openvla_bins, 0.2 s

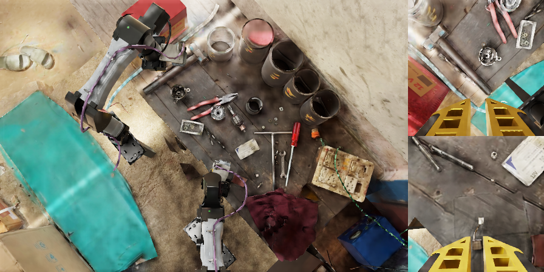R 54 136 1272, 18 -49 85, 96 28 -4, 8. L -130 -235 1099, 25 16 95, -9 99 -14, 11. Camera 1301, 0 -13 -99

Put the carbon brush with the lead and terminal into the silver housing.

123 117 99 131 128 129 0 128 128 128 128 128 128 28
